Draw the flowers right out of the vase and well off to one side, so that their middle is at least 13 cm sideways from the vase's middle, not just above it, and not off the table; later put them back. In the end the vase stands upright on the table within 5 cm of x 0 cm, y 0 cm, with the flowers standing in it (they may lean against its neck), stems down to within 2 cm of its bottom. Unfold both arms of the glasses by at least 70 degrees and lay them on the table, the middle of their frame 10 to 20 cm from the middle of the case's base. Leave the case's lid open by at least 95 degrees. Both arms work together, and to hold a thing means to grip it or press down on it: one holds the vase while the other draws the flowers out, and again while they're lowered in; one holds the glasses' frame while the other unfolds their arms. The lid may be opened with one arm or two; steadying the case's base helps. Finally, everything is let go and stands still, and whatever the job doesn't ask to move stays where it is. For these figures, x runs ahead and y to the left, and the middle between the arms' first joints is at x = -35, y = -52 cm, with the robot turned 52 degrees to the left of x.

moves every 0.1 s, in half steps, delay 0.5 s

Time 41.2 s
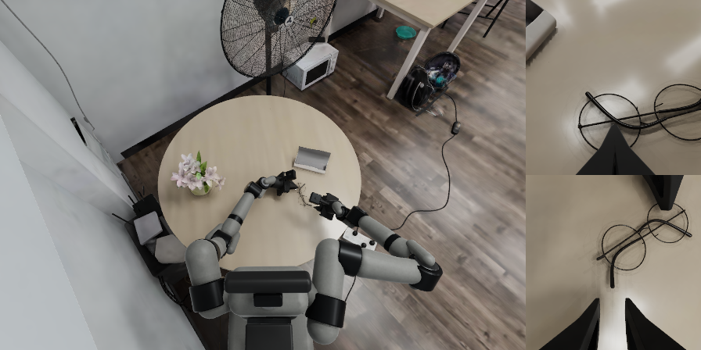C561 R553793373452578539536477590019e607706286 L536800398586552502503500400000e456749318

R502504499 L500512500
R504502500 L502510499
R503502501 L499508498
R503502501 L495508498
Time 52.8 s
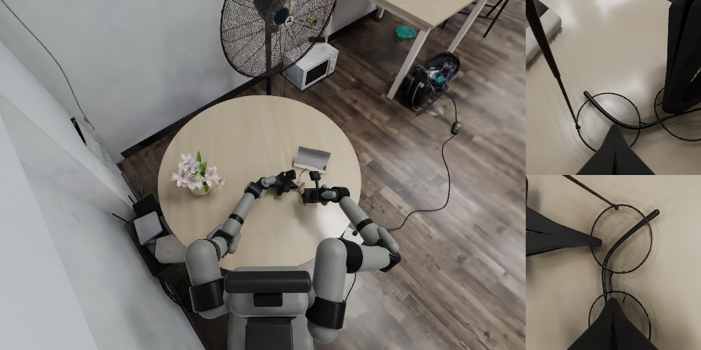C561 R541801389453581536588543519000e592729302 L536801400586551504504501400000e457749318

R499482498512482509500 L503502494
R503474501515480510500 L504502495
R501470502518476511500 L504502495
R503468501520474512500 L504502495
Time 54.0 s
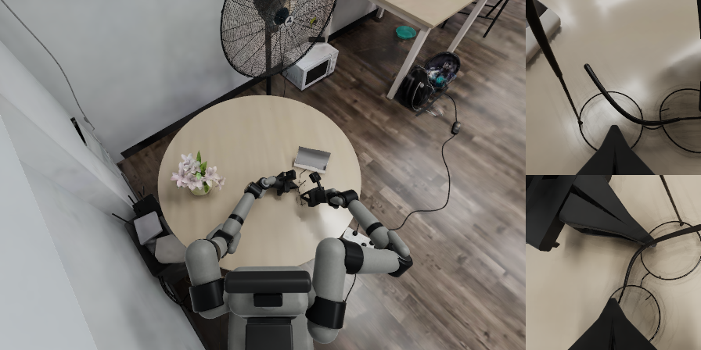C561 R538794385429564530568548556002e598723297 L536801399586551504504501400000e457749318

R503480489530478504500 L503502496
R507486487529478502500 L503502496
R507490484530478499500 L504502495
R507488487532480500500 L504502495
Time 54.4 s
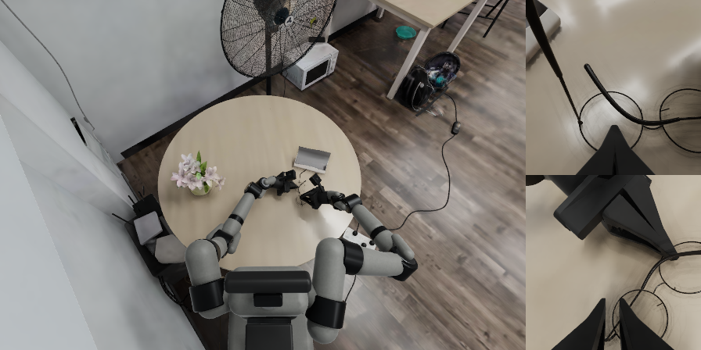C561 R537791383422555528554539575011e600722294 L536801399586551504504501400000e457749318

R509492488527484499500 L503502496
R509496488523488496500 L503502496
R523488496514492497527 L503502496
R536482503505498497527 L503502496
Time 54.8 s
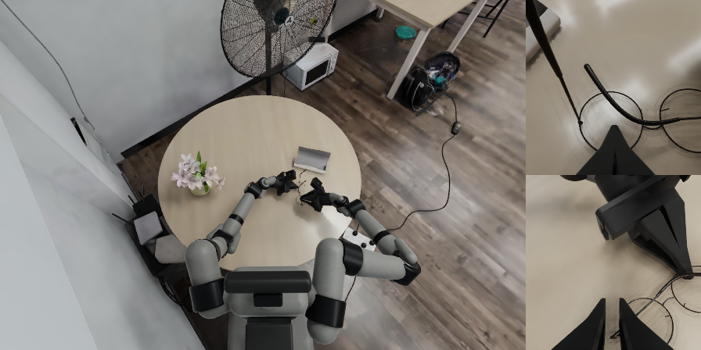C561 R537788380415547525539524589011e602722291 L536801399586551504504501400000e457749318

R545476507503500498515 L503502496
R543474503 L504502495
R538478502 L504502495
R531482501 L504502495
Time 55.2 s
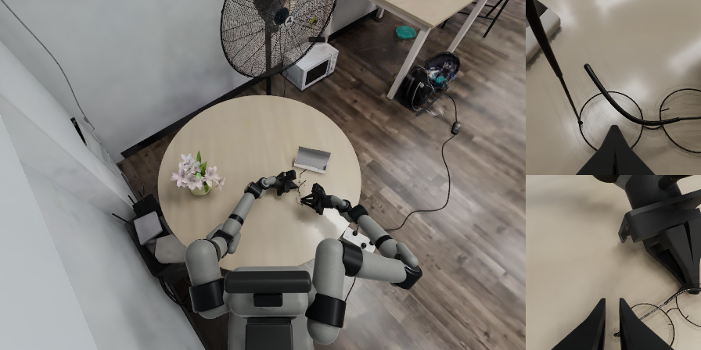C561 R537787376413543523529509595017e602722289 L536801399586551504504501400000e457749318

R524484502 L503502496
R520484503 L503502496
R516486505 L503502496
R516486505 L504502495
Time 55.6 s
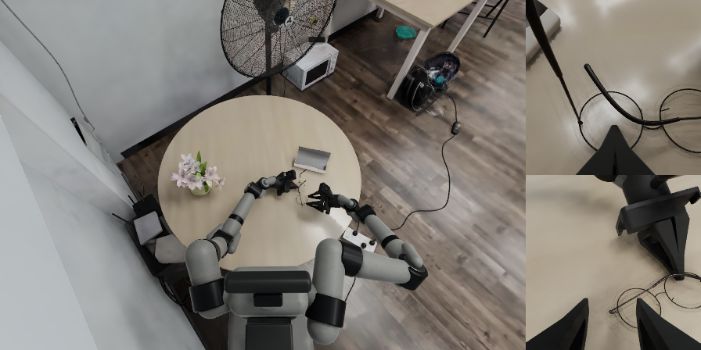C561 R544784376413543523529508595037e604718288 L536801399586551504504501400000e457749318

R515486506 L503502496
R515486506 L503502496
R515486506 L504502495
R512488505 L503502496
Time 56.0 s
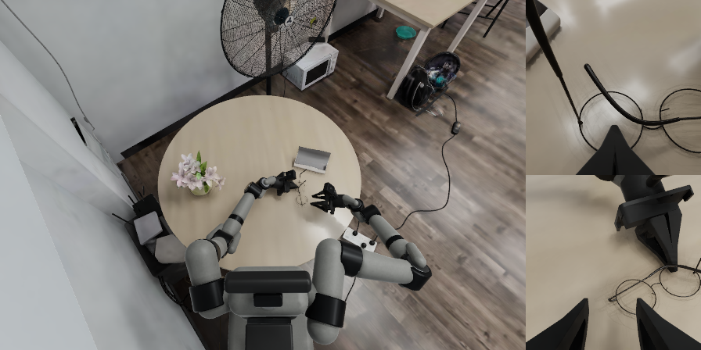C561 R548783375413544523529508595037e605716287 L536801399586551504504501400000e457749318

R508490507 L503502496
R506490506 L503502496
R506490506 L503502496
R504490507 L504502495
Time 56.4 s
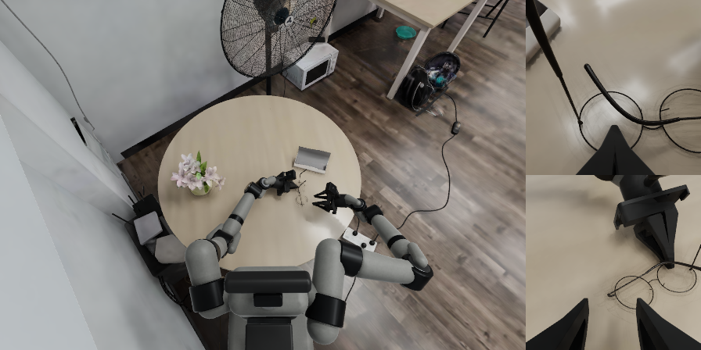C561 R550782375413543523529508595037e605714287 L536801399586551504504501400000e457749318

R504490507 L504502495
R502492503 L503502496
R501494502 L503502496
R501496502 L504502495
R499496503 L504502495
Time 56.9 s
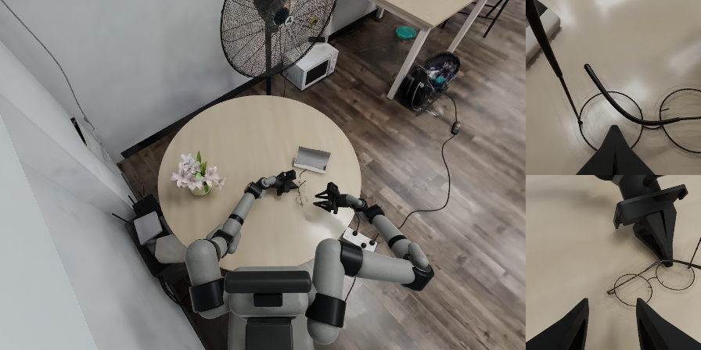C561 R551781375413544523529508595037e606714287 L536801399586551504504501400000e457749318

L503502496
L503502496
L503502496
R497502502496506500495 L503502496
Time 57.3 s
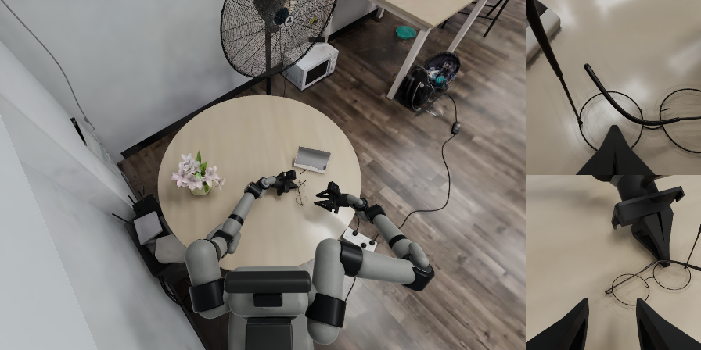C561 R552781375413544523529507595037e606713287 L536801399586551504504501400000e457749318

R494504506490512499495 L504502495
R491510508485520497495 L503502496
R486510508480524497495 L503502496
R486510508477526497495 L503502496
R485508511478526494495 L503502496
R486508512478526494495 L503502496
R484508512477526497495 L504502495
R484510512477528497500 L503502496
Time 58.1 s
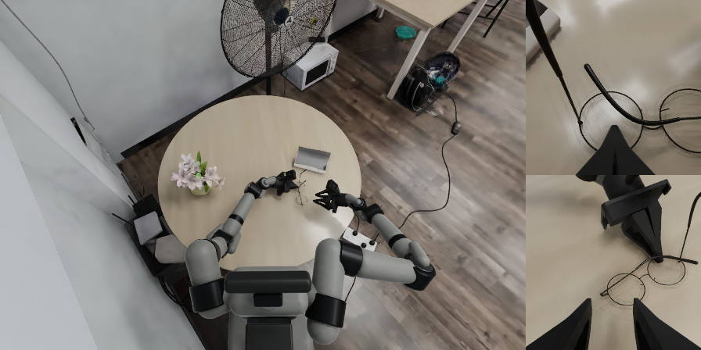C561 R551782377416546529539514591031e606712287 L536801399586551504504501400000e457749318

R480510509477528497500 L503502496
R480508509477526497500 L504502495
R481508511477526497500 L503502496
R479508512477526497500 L503502496
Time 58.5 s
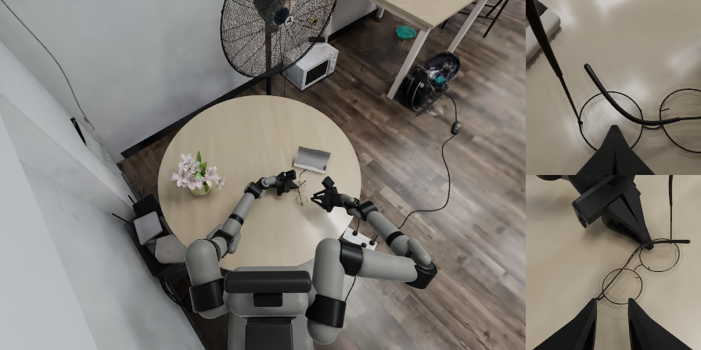C561 R550784380425555537557527578023e606710288 L536801399586551504504501400000e457749318

R478508510477526497500 L504502495
R481510511477526497500 L503502496
R485514513477526497500 L503502496
R484518512485518497500 L503502496
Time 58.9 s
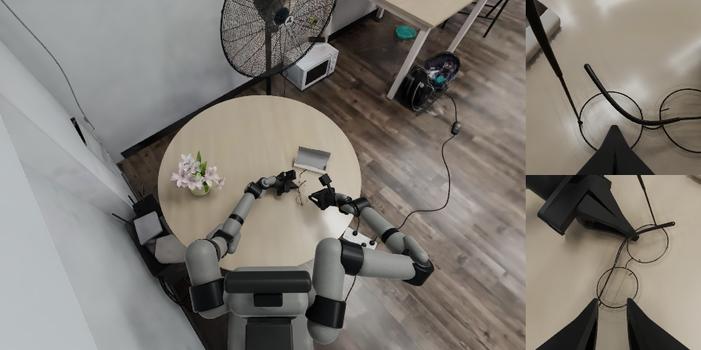C561 R548786382435563542573536558022e605712290 L536801399586551504504501400000e457749318

R482518508493506499500 L503502496
R487520505496502500500 L503502496
R491518505 L503502496
R492514502498502497500 L503502496
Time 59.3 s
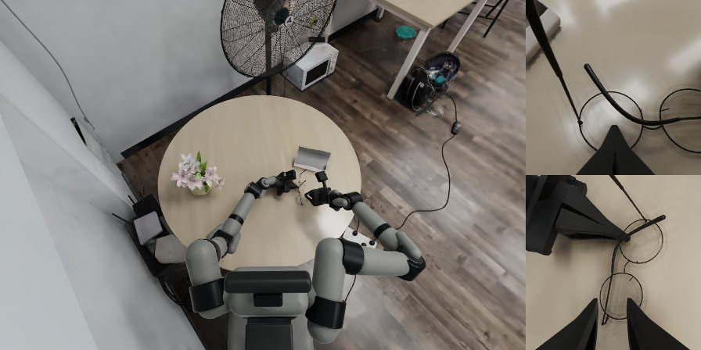C561 R544788384445572543583543536022e602716294 L536801399586551504504501400000e457749318

R494514501 L504502495
R494512501498502497500 L503502496
R497514502e493496513 L503502496
R496512500496500497500e493494513 L503502496
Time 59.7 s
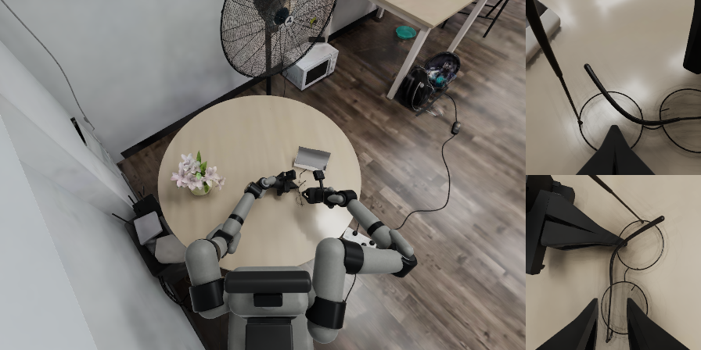C561 R542791387447573543585545528022e599721297 L536801399586551504504501400000e457749318

R498506505 L503502496
R498498505 L504502495
R500500500 L503502496
L503502496
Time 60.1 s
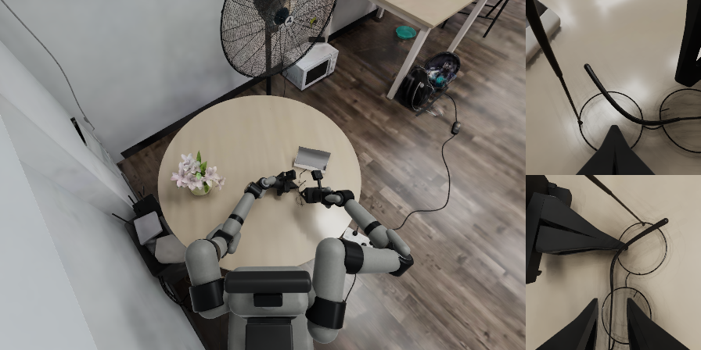C561 R540793387448574543586545527022e598722298 L536801399586551504504501400000e457749318

L504502495
L503502496
L503502496
L503502496
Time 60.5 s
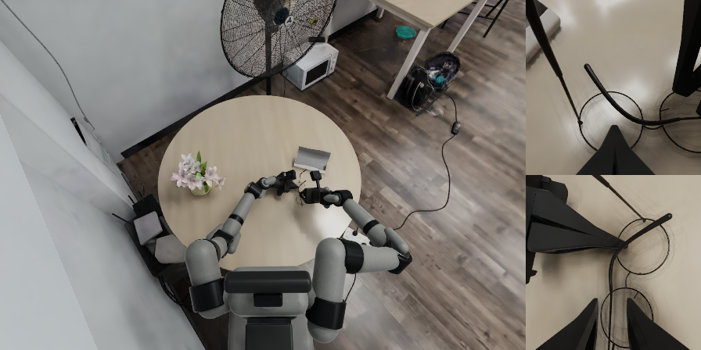C561 R539794388448575542586544526022e597722300 L536801399586551504504501400000e457749318

L503502496
R491512505501500502495 L503502496
R485520511499500503495 L503502496
R483520510 L504502495
R483516507 L504502495
R488514507 L503502496
R491512505 L503502496
R492506502501498502495 L503502496
R495504498501498502495 L503502496
R499504498501500502495 L503502496
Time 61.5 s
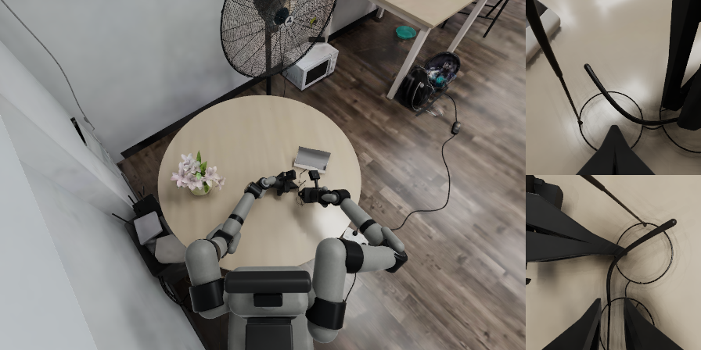C561 R538797390448575542586545525017e595725301 L536801399586551504504501400000e457749318

R499504498500500500495 L503502496
R498502501502500499495 L503502496
R500502500502500499495 L503502496
R500502500500500500495 L503502496
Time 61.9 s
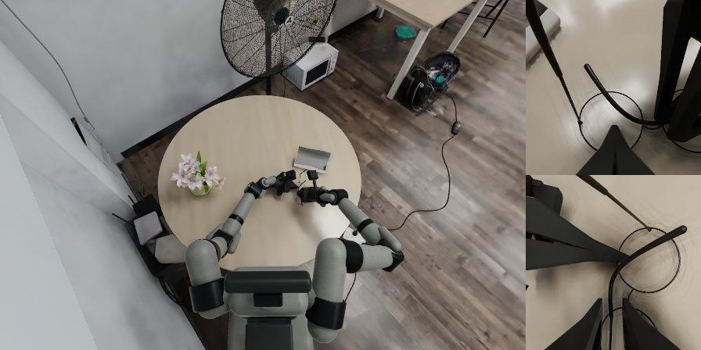C561 R536798391448574542585546526014e594726302 L536801399586551504504501400000e457749318

L503502496
L503502496
L503502496
R499494498504494503509 L503502496
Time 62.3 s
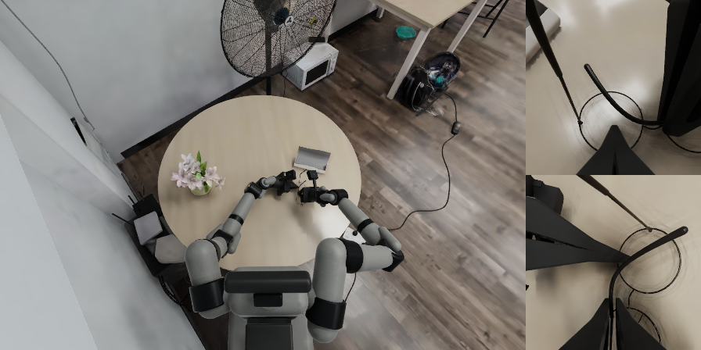C561 R536798391448574542585546526004e594726302 L536801399586551504504501400000e457749318

R497488495510488506500 L503502496
R495480491514480508500 L503502496
R494474490518474508500 L503502496
R494472485521470509500 L503502496
R494476481521470509500 L503502496
R491480475522472506514 L503502496
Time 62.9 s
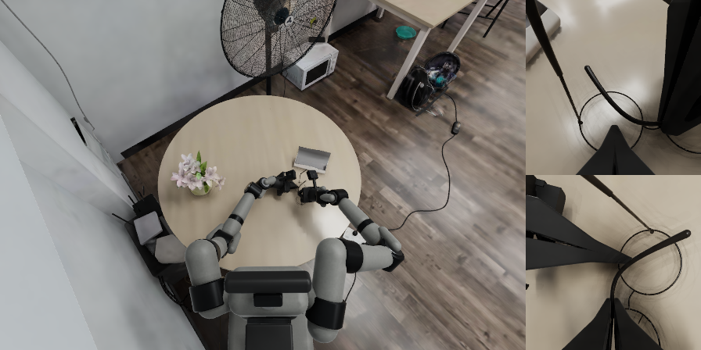C561 R536798391446573542584546529003e594726302 L536801399586551504504501400000e457749318

R490484474524472505508 L503502496
R493488472524474502500 L503502496
R499490473526476501500 L503502496
R497490474526476501500 L503502496
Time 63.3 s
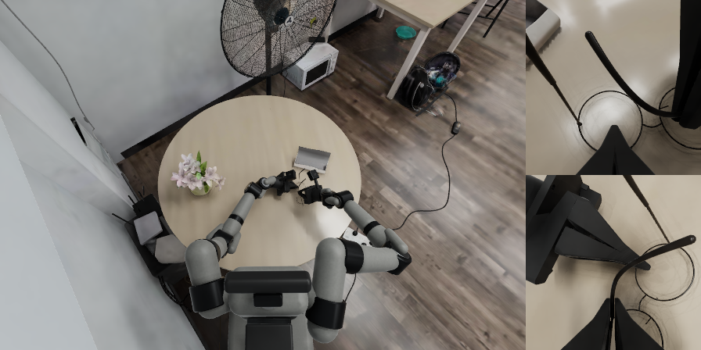C561 R536793390435564541574544551003e597723299 L536801399586551504504501400000e457749318

R499492473526476501500 L503502496
R498492476528476500500 L503502496
R501494477529478498500 L503502496
R501494481526482497500 L503502496
